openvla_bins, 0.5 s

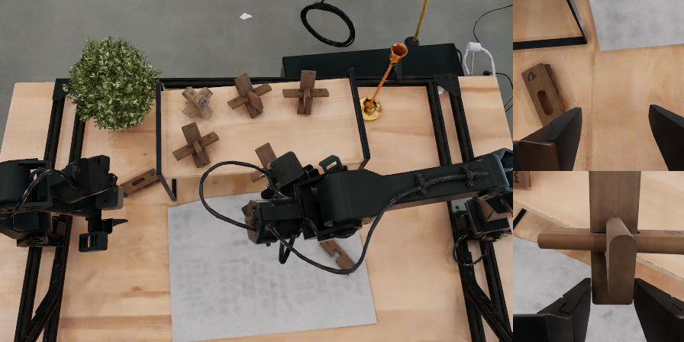R 47 25 763, -27 -22 94, 86 -50 13, 28. L -275 76 867, 44 20 87, 6 97 -25, 45. Camera 926, 1 -35 -94

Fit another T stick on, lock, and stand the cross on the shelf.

121 110 138 147 120 138 0 114 115 137 119 97 109 148
